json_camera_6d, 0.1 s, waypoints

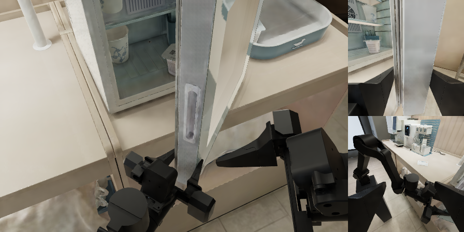R 59 92 345, -94 14 32, 10 -78 62, 86. L 27 85 613, 55 -64 54, 84 42 -36, 51. Camera 615, 0 -63 -77
{"right": {"position": [0.059, 0.092, 0.345], "rotation": [-0.341, -0.611, -0.714, 0.096, -0.778, 0.620], "gripper": 0.086}, "left": {"position": [0.027, 0.085, 0.613], "rotation": [0.000, -0.650, -0.760, 0.837, 0.415, -0.356], "gripper": 0.051}}

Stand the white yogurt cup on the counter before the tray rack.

{"right": {"position": [0.058, 0.091, 0.345], "rotation": [-0.341, -0.616, -0.711, 0.094, -0.774, 0.626], "gripper": 0.086}, "left": {"position": [0.051, 0.093, 0.606], "rotation": [-0.001, -0.652, -0.759, 0.848, 0.402, -0.346], "gripper": 0.047}}
